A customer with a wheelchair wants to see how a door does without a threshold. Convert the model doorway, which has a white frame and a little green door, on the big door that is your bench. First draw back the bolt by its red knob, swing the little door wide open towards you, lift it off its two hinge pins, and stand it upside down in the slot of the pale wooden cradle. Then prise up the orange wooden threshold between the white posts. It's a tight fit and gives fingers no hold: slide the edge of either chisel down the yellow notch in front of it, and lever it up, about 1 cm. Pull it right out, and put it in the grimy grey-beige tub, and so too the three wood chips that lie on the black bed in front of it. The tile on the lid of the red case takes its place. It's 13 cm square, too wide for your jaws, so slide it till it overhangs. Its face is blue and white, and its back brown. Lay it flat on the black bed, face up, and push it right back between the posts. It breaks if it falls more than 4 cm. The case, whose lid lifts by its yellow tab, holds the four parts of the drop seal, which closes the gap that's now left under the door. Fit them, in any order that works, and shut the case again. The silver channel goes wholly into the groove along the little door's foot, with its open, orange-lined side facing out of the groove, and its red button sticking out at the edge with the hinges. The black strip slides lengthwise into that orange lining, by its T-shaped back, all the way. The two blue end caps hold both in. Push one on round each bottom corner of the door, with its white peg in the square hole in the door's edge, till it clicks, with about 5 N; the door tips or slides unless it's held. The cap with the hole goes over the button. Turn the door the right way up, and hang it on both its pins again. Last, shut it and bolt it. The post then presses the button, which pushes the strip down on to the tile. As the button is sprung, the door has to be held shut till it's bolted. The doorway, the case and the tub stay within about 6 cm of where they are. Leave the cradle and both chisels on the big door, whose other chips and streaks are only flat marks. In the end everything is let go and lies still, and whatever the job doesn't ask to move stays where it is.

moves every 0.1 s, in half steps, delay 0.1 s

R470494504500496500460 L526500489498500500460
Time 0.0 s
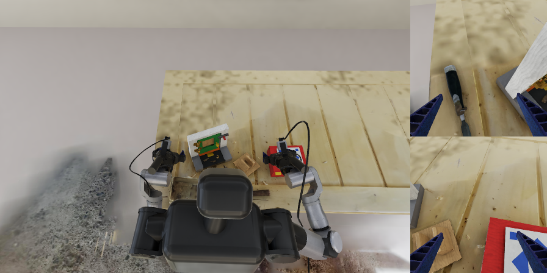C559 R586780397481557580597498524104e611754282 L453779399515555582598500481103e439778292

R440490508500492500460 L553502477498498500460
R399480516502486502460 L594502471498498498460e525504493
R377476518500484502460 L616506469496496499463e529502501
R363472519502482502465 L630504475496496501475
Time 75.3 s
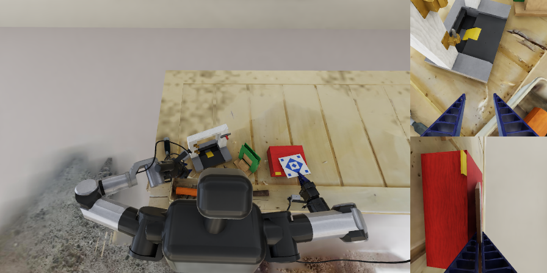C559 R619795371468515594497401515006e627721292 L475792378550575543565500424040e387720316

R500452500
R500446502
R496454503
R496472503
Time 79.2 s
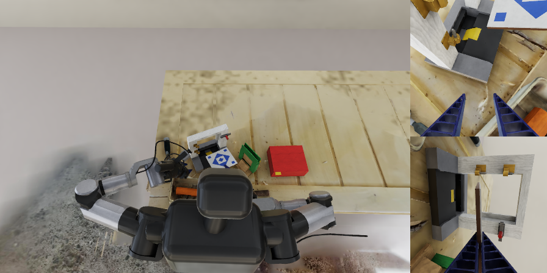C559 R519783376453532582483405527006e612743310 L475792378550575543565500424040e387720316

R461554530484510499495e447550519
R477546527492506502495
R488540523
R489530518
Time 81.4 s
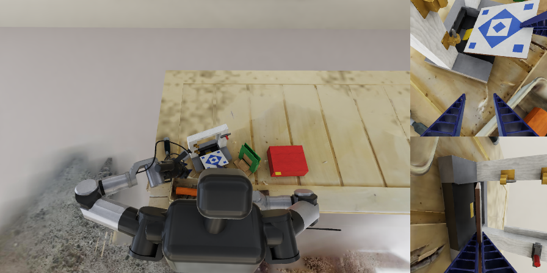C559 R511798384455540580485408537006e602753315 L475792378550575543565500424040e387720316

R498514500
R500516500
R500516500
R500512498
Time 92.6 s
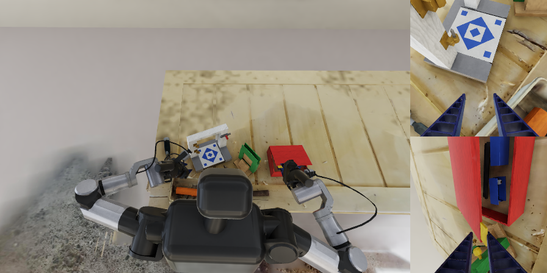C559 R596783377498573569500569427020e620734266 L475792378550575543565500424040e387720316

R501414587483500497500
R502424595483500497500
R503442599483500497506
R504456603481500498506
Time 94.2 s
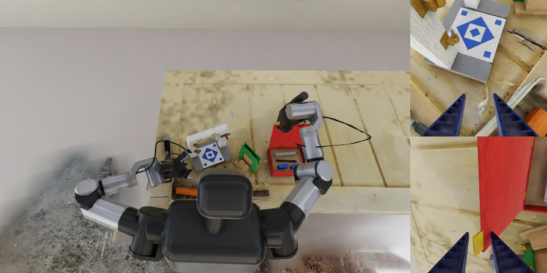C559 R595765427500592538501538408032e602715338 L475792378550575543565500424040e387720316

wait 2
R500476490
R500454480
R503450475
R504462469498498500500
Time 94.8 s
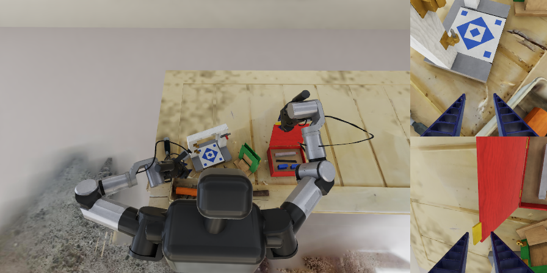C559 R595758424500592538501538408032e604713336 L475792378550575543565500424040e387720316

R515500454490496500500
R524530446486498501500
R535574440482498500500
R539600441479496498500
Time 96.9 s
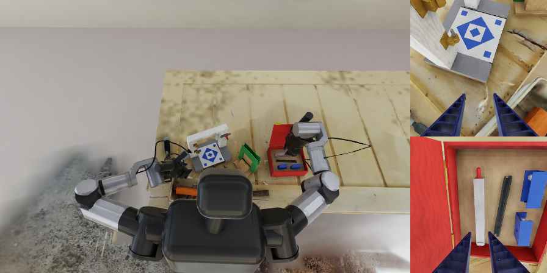C559 R610796400499599512507512401026e610724328 L475792378550575543565500424040e387720316

R531500502500500500496
R523498502
R511498502
R505496503
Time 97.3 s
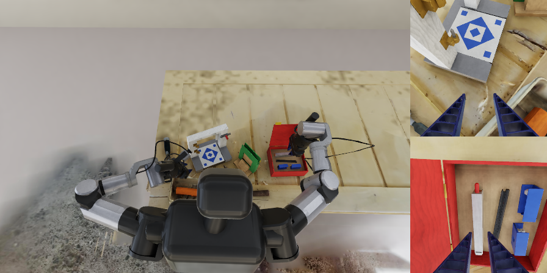C559 R614796400499599512507512401024e609724329 L475792378550575543565500424040e387720316

R501496504
hold
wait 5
R500520502
R501540504
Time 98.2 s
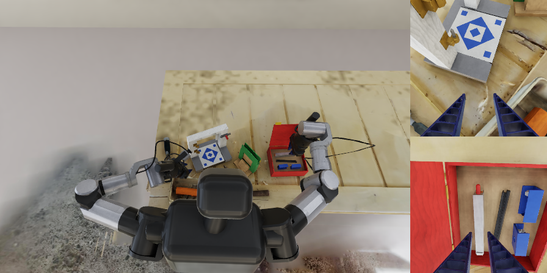C559 R615797401499599513507513401023e608724330 L475792378550575543565500424040e387720316

R500544502
R502540500
R502530500
R502520500
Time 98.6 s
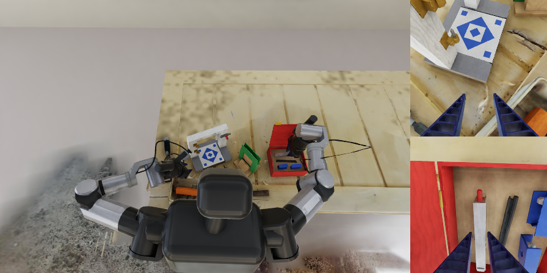C559 R614805402499599512507513401023e606726331 L475792378550575543565500424040e387720316

R502510498500502500476
R500504500500502502476
R502502498500500502484
R502502498500500500486
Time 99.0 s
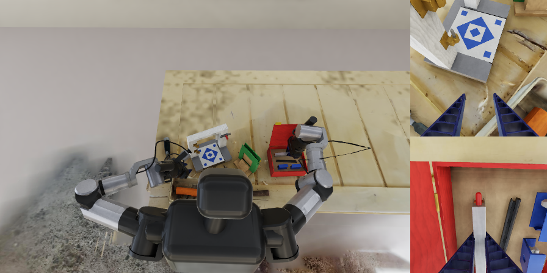C559 R615806402499599513507513401015e605727332 L475792378550575543565500424040e387720316

R500502498498500500486
R500502498498502500486
R502478498
R501454496
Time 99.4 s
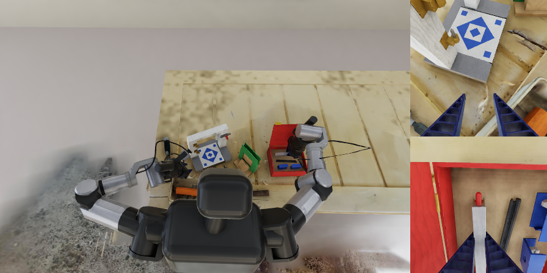C559 R614805402499599512507512401015e605726332 L475792378550575543565500424040e387720316

R502446502
R498454502
R498474502
R500490502
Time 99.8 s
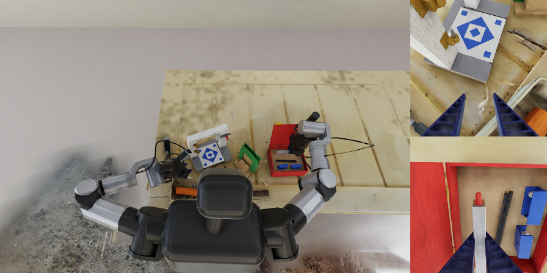C559 R615796402499599512507512401015e608723330 L475792378550575543565500424040e387720316

hold
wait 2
R482480483510486508490 L521480494493506493491
R467458466519474515490 L542462488483512485491
R454440444531460521490 L565436489475520476495
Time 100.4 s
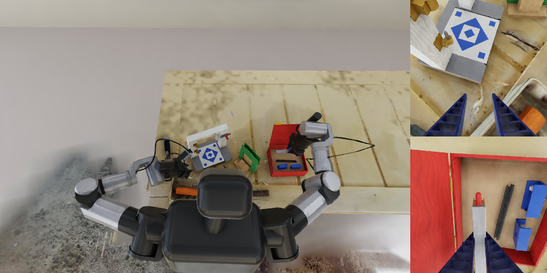C559 R612793400493598517512517402015e612723325 L478790376554575538563494422034e388719318

R434432433538448525490 L579422485466524472500
R429434428541446524490 L591410484463526468500
R425440431542446526490 L593408486463526466500
R426448433541448524490 L591410486463526466500
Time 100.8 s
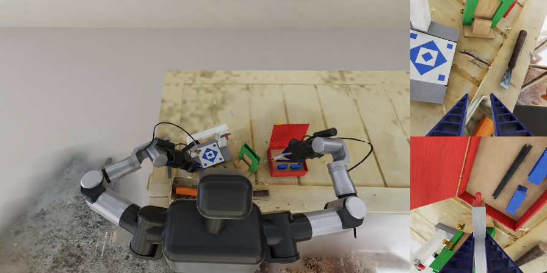C559 R598779388465587536539548422015e625721301 L495775371573568507543462418032e394719327

R425452437543450524490 L589412487463526466500
R419456440544448526490 L587414485465524468500e583550561
R418458445546448526490 L585416485464524470500e593546557
R417460451546450526490 L575426485468522472500
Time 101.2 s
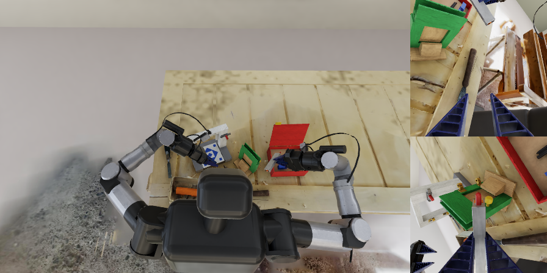C559 R581769375436565541552576461015e625729286 L514757366585547475515433427032e409728339

R415462451545450524490 L564438492475518476500
R414462454545450524490 L544458494480512483500
R412460458546450526490 L532468496486508489500
R412462458546448526490 L514484499493504495500
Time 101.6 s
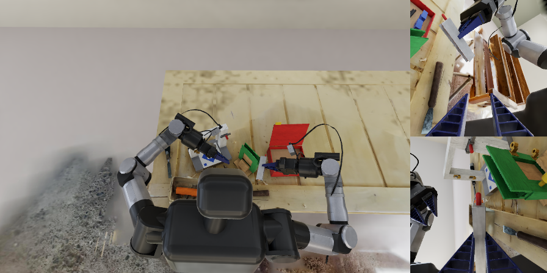C559 R561760364410535527540591514015e618744286 L526745363587527458495420440032e423732346

R412464456546448526490 L504494499
R421466460541454523490
R432470462537458521490
R450476471527470515490e490504533
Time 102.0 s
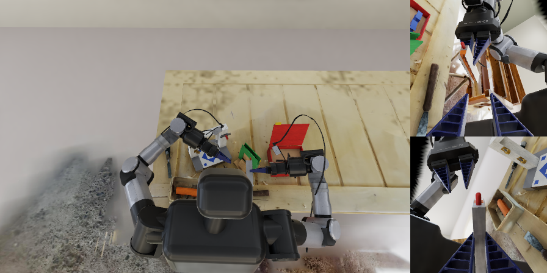C559 R544753355401515501513585552015e612752294 L526744363586526457495420441032e425732347

R464484481516478511490e502492520
R484494489507488503490
R495498497
hold
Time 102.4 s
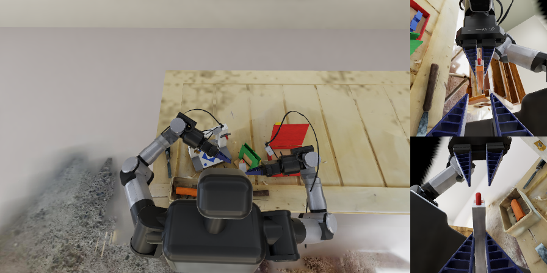C559 R540751353401511493505581559015e611752298 L526744363586526457495420441032e425732347

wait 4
L524500495500504502500
L545502491499508506500
L556508483499506506500
L551512482501502504500
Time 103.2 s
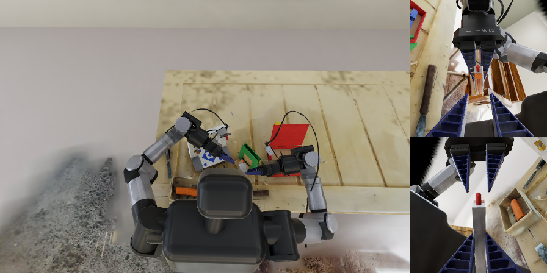C559 R540751353401511493505581559015e611752298 L533745361584528454494419441032e430732349

L541512480
L535510481
L518508490500500500468
L507504495498502500468
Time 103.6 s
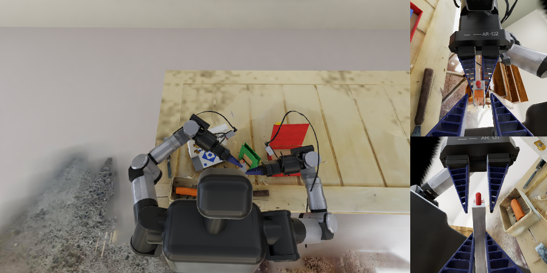C559 R540751353401511493505581559015e611752298 L540746358584528453494419441018e434733350

L500502502498500502481
L500500500500500502485
L502500500500500500485
L502502500500500500485
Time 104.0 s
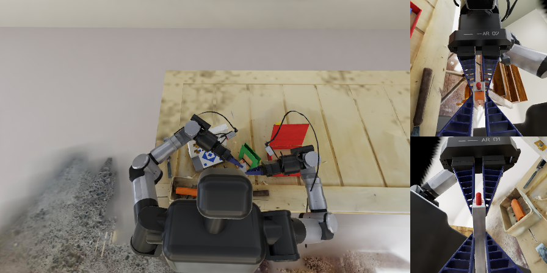C559 R540751352401511493504581558015e611752298 L540747358584528453494419441015e435733350

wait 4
R500500500500502500516
R500500500500502500516
R500500500500500500513
hold
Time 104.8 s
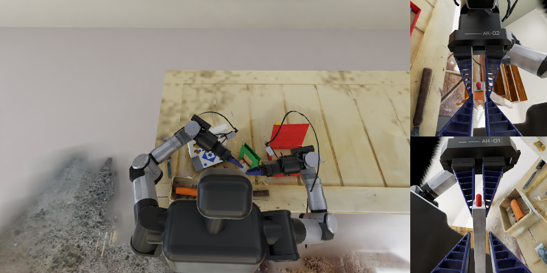C559 R540751353401511493505581559029e611752297 L540747358584528453494419441015e435733350

hold
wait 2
R525498501
R550494505
R556496493505502493500
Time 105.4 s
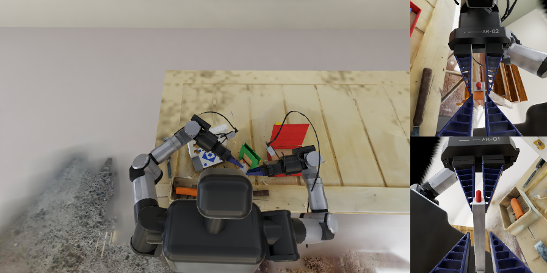C559 R543751352401511493505581559029e612750297 L540747358584528453494419441015e435733350

R548500476507502484500e544450463
R541498457512502469500e556426444
R535498448517500454500
R523482461525494442500 L501500504486490511490
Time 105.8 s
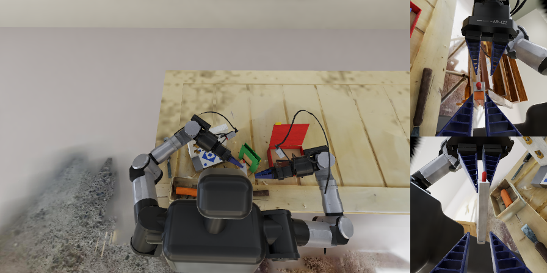C559 R553750347404528495518574564029e620739292 L540747358584528453494419441015e434732350

R516470478529492437500 L501500506471478520490
R512460498532488437500e529376515 L503500506455468531490
R511456512532486435500e520358529 L505504503443460540490
R515456526532488433500 L505504505441458542490
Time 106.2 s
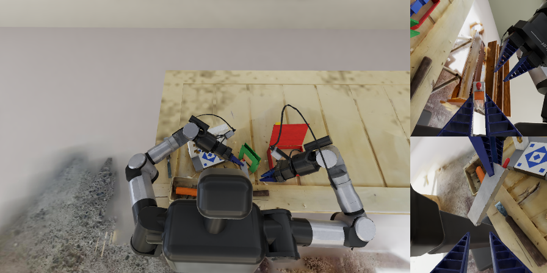C559 R557744344426567500541546579029e627716290 L541747360587533462520408467015e430730350

R518456531532488435500 L503502504441460542490
R519464533527488442500 L503502506441460542490
R517472533525490448500 L503502506441458542490e497458507
R516484528517496460500 L505504505441458542490e506458509
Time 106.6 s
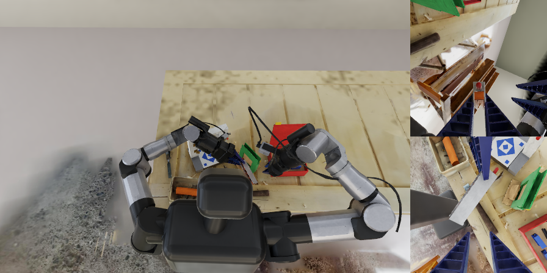C559 R560736351462591513546507589029e622682292 L541748362585545472551417521015e427720351

R510492518511496473500 L505502505441460540490
R503498507504498487500 L503502507441458542490
L502504512441458544490
L504502509450464536490
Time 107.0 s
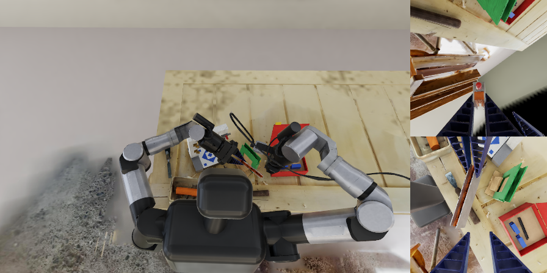C559 R562734354477596519544493589029e612664289 L542749364576560474555463574015e430710353

L503502507457470531490
L501502504470478522490
L501502504479486516490
L500502500489494508490
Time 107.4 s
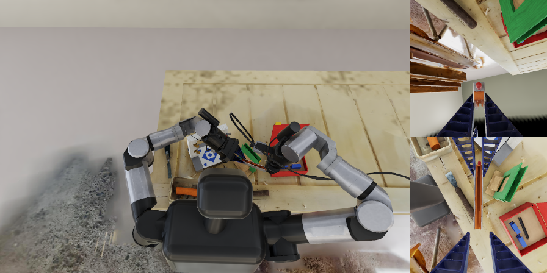C559 R562734354477596519544493589029e612664290 L542750365569566471545492589015e435704354

hold
hold
hold
R495518505
R492536510
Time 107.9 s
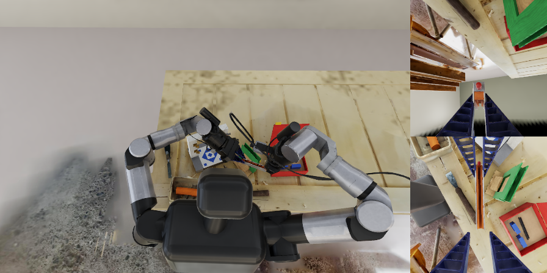C559 R561735355477595519544493589029e612664290 L543750365569566471545493589015e436703354

R491546508
R491546506
R493540503
R494532503
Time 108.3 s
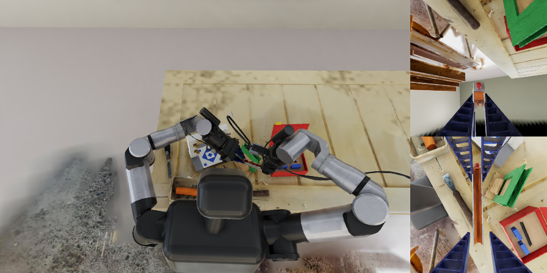C559 R559743357477595519544493590029e610662293 L543750365569566471545493589015e436703354

R498518500498502498471
R500506498498502498470
R500500500500500500484
R500500500500500500486
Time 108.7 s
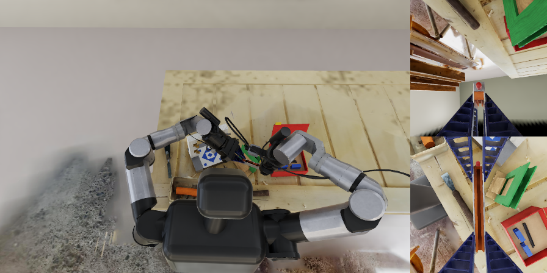C559 R559746357478596518544493589015e609661294 L543750365569566471545493589015e436703354

R500500500500500500485
R500500500500500500485
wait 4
L500500498500500500516
L500500500500500500516
L500500500500500500513
hold
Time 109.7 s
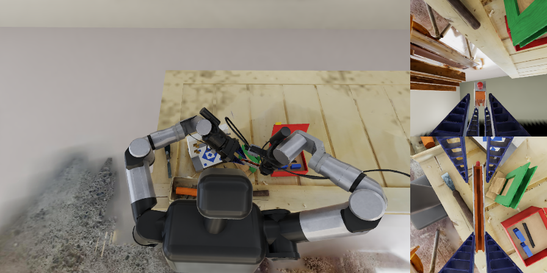C559 R559746357477596518544494589015e609661294 L543750365569566471545493589029e436703354

hold
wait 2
L480480510
L459460520
L458454525
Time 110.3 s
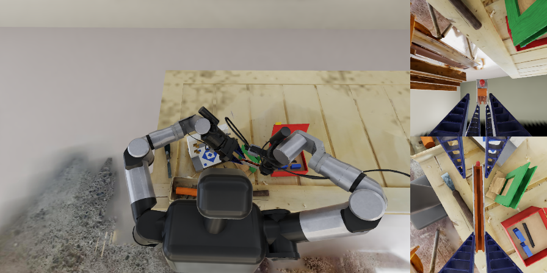C559 R559746357477596518544493589015e609661294 L540748366568567470545493589029e434702354

L465462517
L482480510
L495494505
hold
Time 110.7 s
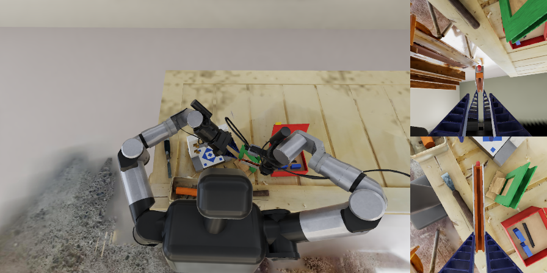C559 R559746357477596518544493589015e611663293 L534741369569566471544493589029e431699352

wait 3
R502506512509506513490 L489508514509502504500
R505512526517514525490 L477518529520504508500
R508522543512526530490 L474518532520504508500
R510528559506534529490 L478514525516504507500
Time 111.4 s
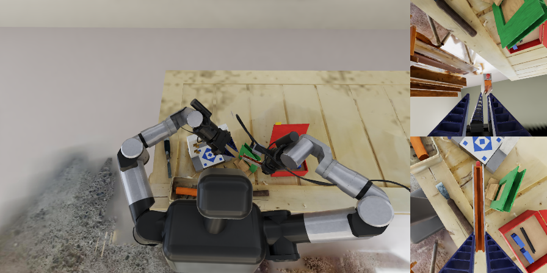C559 R560748363467590529554493584015e616669293 L531744373566572476547486587029e431698352

R524522561491536508490 L489508514509502504500
R513520536483522495490 L495502505
R507524547477522484490e399406589 L496502503
R513526544469526476490
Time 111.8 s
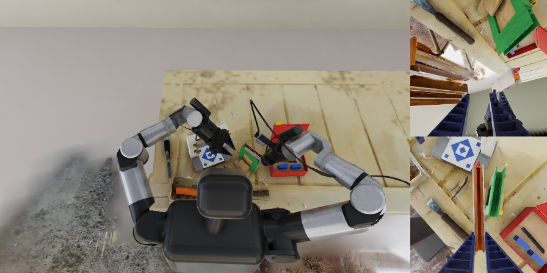C559 R563752373472592526571501570015e607664302 L529745374564574478548483586029e430698352

R512518542468522470490
R508516529473516475490
R505516524480512480490
R500522518490506490490
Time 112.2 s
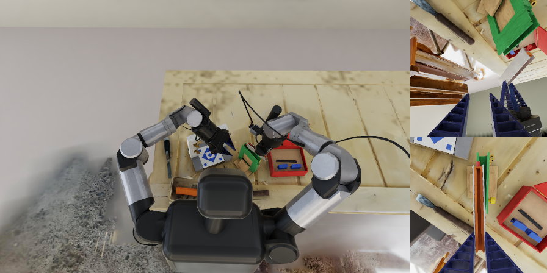C559 R565756379493599509579500561015e589656318 L529745375564574478548483586029e430698352

R493526516
R495516507
R496504503
hold
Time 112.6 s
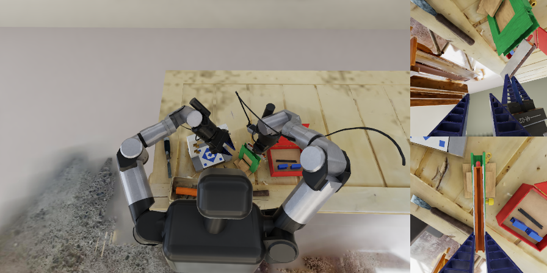C559 R565759381494599508580500560015e585658323 L529745375564574478548483586029e430698352

hold
hold
R496508501500500498490
R494514503499500496490
R493518505502500500490
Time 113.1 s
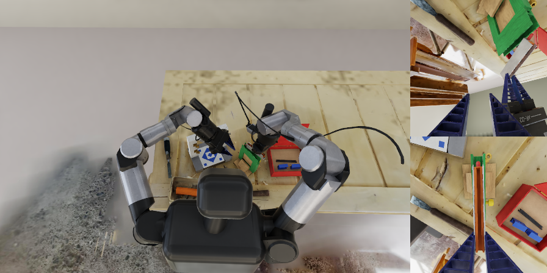C559 R564760381495600508580499560015e585658324 L529745375564574478548483586029e430698352

R495518507504500501490
R497520505505500503490
R497520505507500505490
R498522502507502507490
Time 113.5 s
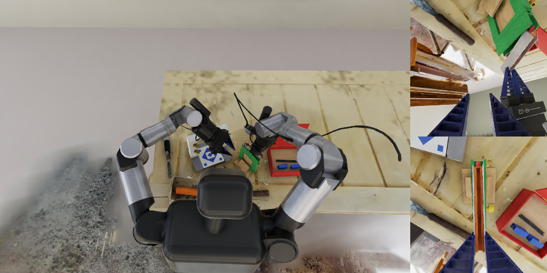C559 R562764383493599513580498560015e585659325 L529745375564574478548483586029e430698352

R498522500507502507490
R498528502510500508490
R496532503514500509490e533512492
R498534500514500511490e535514491
